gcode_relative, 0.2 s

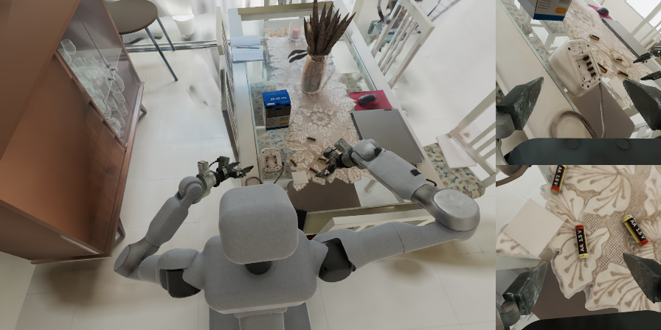R 458 -362 52, 31 31 -90, 70 -71 0, 88. L 483 -3 123, 53 -76 -37, -60 -65 47, 88. Camera -155 23 1143, 53 -3 -85, -9 -100 -3

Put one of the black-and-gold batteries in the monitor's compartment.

T1 G91 G1 X-0.2 Y-2.6 Z-0.4 A-0.6 B0.1 C0.1 S88.2
T2 G91 G1 X16.8 Y-27.4 Z-10.0 A0.1 B0.0 C0.0 S88.2
